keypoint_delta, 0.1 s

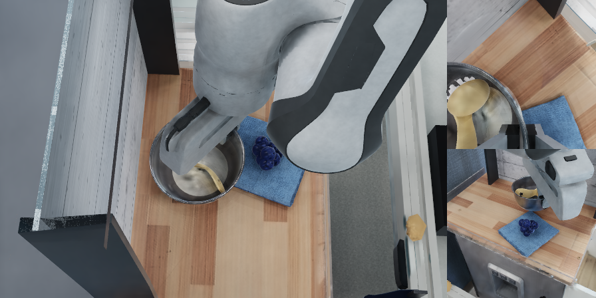R 4 731 315, -6 99 -8, 67 10 73, 2. Camera 798, 0 93 37, 100 0 0

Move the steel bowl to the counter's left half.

R512495471500501505495500498
